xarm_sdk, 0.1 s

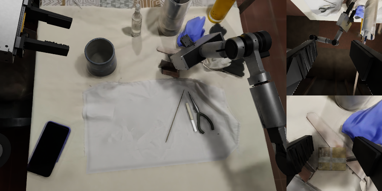R 633 -155 32, 42 18 -89, 49 -87 5, 66. L 530 166 333, -8 -92 -38, 100 -6 -7, 56. Camera 265 49 770, 28 -8 -96, -7 -100 6
right.set_servo_cartesian([633.1, -154.8, 31.9, 176.5, -27.2, 30.9])
right.set_gripper_position(783)
left.set_servo_cartesian([529.6, 165.9, 333.5, -170.1, 67.3, 95.8])
left.set_gripper_position(664)

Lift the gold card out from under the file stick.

right.set_servo_cartesian([631.1, -154.6, 31.1, 176.6, -26.4, 30.8])
right.set_gripper_position(782)
left.set_servo_cartesian([529.6, 165.8, 333.4, -170.1, 67.3, 95.8])
left.set_gripper_position(668)
